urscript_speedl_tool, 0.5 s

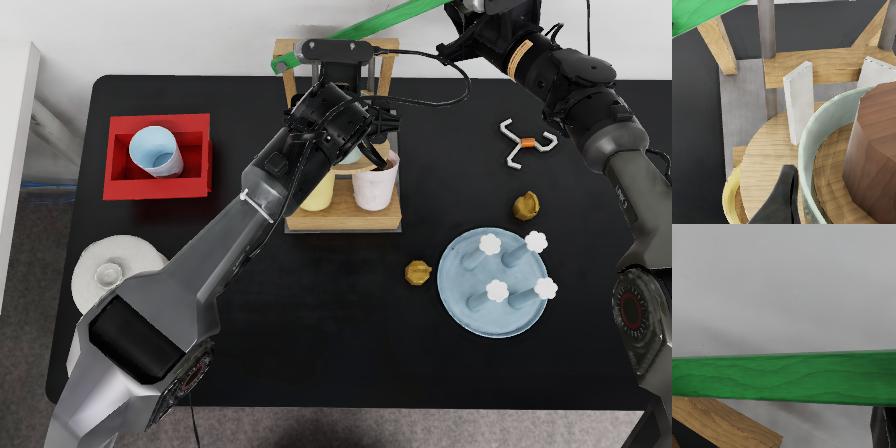R 155 564 464, -48 35 80, 86 1 51, 0. L 12 626 333, 9 88 47, 99 -5 -9, 71. Camera 859, 0 96 28, 100 0 0

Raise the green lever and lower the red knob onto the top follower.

speedl(in_tool([0.000, 0.000, 0.001, 0.00, 0.00, 0.00]), a=5) # right
rq_move(255) # right
speedl(in_tool([-0.002, 0.000, 0.002, 0.00, -0.01, 0.01]), a=5) # left
rq_move(104) # left
